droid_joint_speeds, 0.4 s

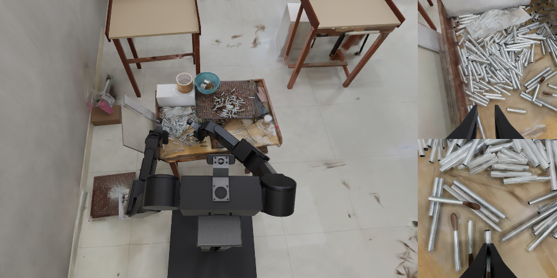R joints -39 1 55 -66 -32 14 62, 468 112 30, 22 42 -88, 88 -47 0, 3. L joints 3 -26 -1 110 27 2 -66, 428 290 125, 69 -9 -71, -14 -99 0, 17. Camera -192 47 1263, 46 -1 -89, 0 -100 1

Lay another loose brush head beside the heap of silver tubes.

[0.01, 0.00, -0.02, -0.04, 0.00, -0.05, 0.03, 0.82, 0.00, 0.00, 0.00, 0.00, 0.00, 0.00, 0.00, 0.82]
